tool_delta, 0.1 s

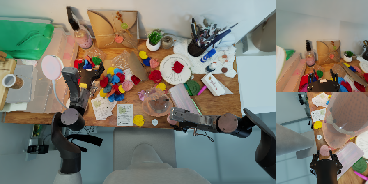R 158 704 33, -51 85 11, 23 1 97, 45. L -201 635 267, 12 29 95, 99 0 -12, 71. Camera 756, -1 98 22, 100 1 0

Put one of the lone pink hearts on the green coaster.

R491532475501500494494
